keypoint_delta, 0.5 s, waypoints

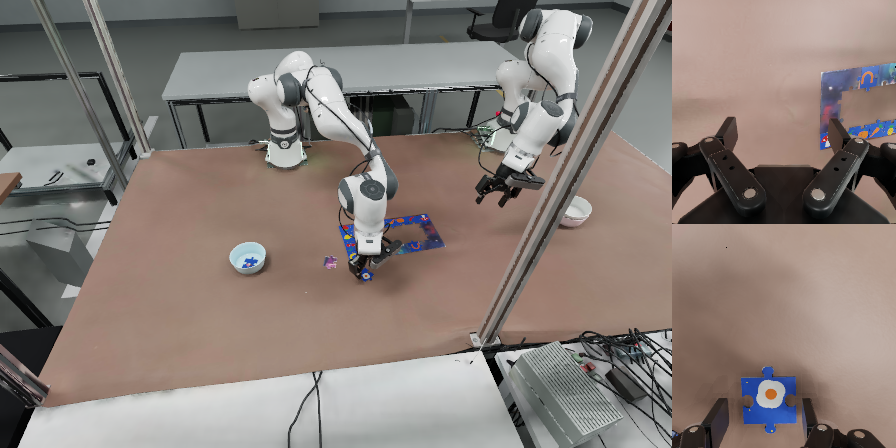R 96 970 814, -1 100 1, -73 0 -69, 59. L 513 815 976, -25 97 -3, -96 -25 -13, 84. Camera 987, 0 68 73, 100 0 0

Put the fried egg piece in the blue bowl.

R502507497498500494504499500 L500500500505501501496498500
